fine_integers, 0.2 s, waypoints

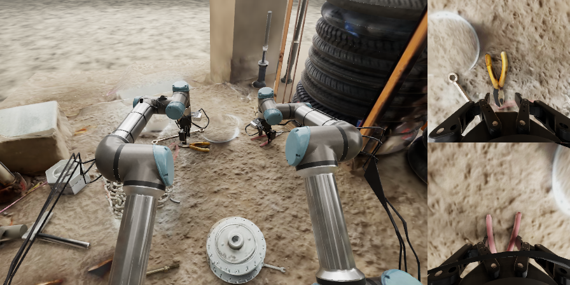R 849 -319 12, 8 -16 -98, 89 46 0, 70. L 827 126 57, 0 -1 -100, -96 28 0, 65. Camera -142 69 855, 76 -7 -65, -9 -100 0
84878,-31859,1228,15602,25506,-1402,7028,82719,12622,5726,18789,-25119,46,6513

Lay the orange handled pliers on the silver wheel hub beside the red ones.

83925,-31804,3541,15609,25532,-1412,3908,83600,12775,4026,18410,-25410,27,6473
